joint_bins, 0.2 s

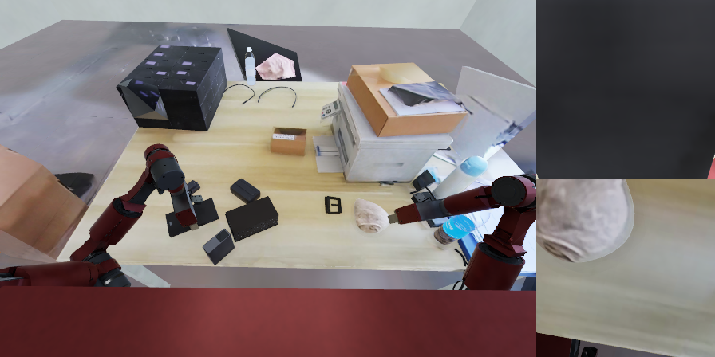R joints 120 -70 -78 -118 28 130 -7, 422 -418 139, 34 6 -94, 18 -98 0, 92. L joints -112 -87 135 -112 -21 125 10, 457 267 75, 0 0 -100, -90 -43 0, 88. Torso joints 566. Base. Head 0 52. Camera 94 0 730, 63 1 -78, 1 -100 0

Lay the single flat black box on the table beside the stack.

128 128 128 128 128 128 128 254 133 133 128 147 132 105 138 131 128 128 128 128 128 128
